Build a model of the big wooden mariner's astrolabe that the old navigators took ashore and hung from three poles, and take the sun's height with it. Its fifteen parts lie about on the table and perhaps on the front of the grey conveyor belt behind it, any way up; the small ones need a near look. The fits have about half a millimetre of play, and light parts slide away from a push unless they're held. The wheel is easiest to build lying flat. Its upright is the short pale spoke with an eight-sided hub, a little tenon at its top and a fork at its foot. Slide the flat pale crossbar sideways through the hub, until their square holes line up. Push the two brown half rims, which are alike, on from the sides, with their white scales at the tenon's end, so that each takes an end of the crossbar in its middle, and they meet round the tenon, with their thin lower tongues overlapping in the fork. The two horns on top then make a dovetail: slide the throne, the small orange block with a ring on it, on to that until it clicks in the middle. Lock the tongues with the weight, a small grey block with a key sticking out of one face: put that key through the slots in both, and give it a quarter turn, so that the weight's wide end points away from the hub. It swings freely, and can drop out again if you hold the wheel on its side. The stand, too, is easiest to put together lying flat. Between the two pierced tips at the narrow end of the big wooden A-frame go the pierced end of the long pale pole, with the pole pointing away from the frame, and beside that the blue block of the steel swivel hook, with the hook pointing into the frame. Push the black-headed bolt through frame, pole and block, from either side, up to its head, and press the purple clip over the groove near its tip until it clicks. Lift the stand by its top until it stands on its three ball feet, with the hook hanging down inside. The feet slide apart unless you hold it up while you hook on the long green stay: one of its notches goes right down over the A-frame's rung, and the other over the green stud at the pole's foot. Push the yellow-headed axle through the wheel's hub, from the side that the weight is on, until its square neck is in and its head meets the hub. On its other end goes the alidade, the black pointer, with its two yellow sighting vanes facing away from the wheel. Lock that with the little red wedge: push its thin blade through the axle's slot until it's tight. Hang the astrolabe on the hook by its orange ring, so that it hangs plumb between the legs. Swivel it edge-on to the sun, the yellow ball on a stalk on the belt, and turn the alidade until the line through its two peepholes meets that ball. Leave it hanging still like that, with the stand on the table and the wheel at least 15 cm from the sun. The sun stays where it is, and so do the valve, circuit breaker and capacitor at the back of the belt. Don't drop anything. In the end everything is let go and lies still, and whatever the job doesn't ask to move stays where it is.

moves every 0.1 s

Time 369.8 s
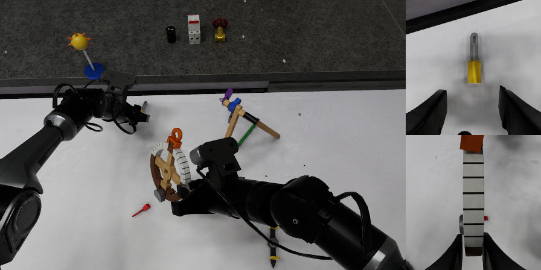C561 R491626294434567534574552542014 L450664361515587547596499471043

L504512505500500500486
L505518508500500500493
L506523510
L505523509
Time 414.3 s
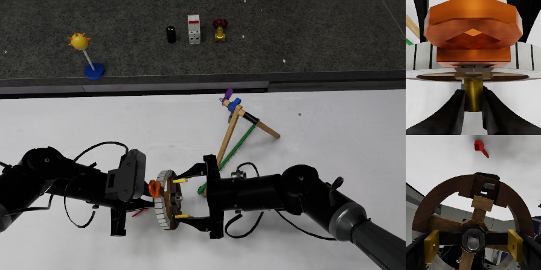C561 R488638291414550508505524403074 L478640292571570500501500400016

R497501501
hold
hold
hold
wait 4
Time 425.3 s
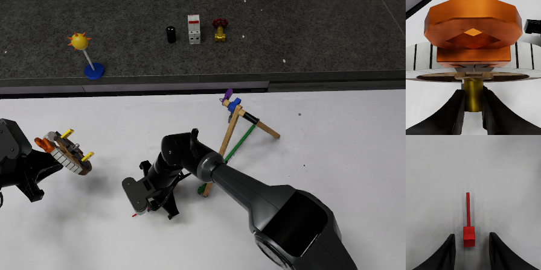C561 R464675299456586475449499586027 L422639314554570547565501424016

R497504493498497498500
R497502493498497499500
R498501493499497499500
R499501493
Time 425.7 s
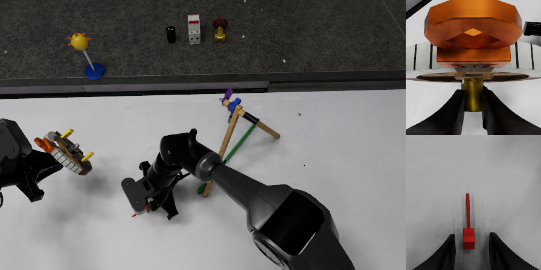C561 R464676299457586475449500586027 L422639314554570547565501424016

R499501494
R499501494
R499501495499498499474
R499501496499499499474
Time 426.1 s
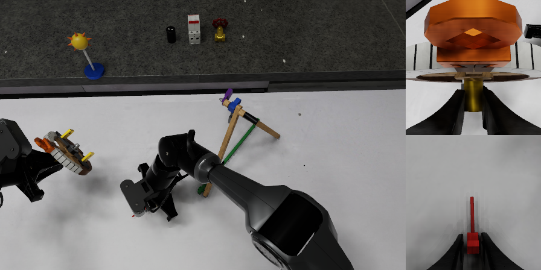C561 R463676297458587473447501585011 L422639314554570547565501424016

R500500498500499500488
R500500500500500500492
R500500500500500500492
R500500500500500500492
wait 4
R501493500
R501485500
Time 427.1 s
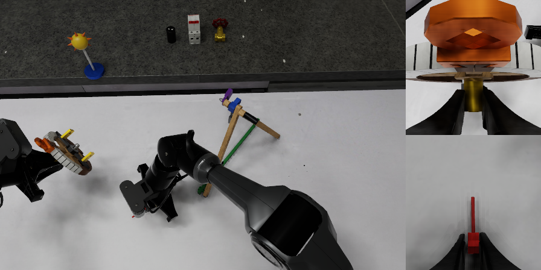C561 R463676297458587472446501584009 L422639314554570547565501424016

R503476499499503500492
R504469500498507499492
R508467499495513499492
R511470499493518498492
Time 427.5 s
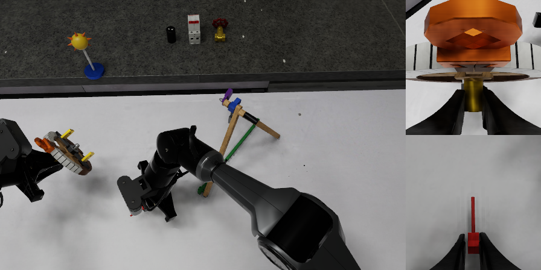C561 R465668296458586473453505588009 L422639314554570547565501424016

R514475499491522498492
R516479498490524497492
R515481498489524497492
R513481498490524497492
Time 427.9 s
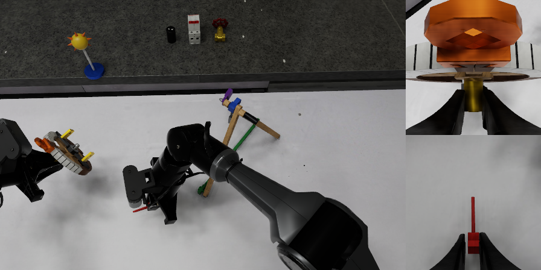C561 R469661294455586474476516596009 L422639314554570547565501424016

R512482499490524498492
R512482499490525498492
R512483500490525498492
R511484501490525499492
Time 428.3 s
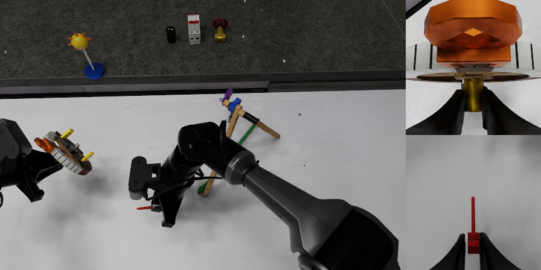C561 R473655292453585476501527596009 L422639314554570547565501424016

R510485502490525499492
R509486502489525499492
R508486502489525500492
R508486502489525500492
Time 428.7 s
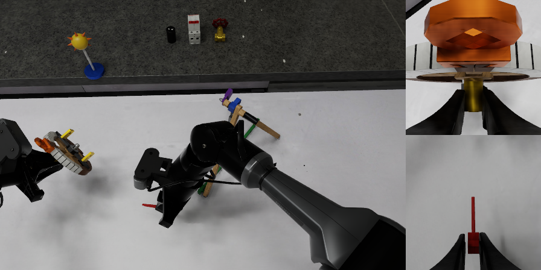C561 R477649291450584479525537589009 L422639314554570547565501424016

R507487502489525500492
R506487502489526501492
R506487503489526501492
R505487504489526501492
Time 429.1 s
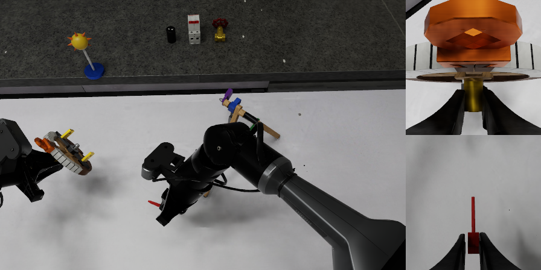C561 R481644289447583482547546575009 L422639314554570547565501424016

R505488505489525501492
R504489505488525502492
R504489505488525502492
R504489506488526502492
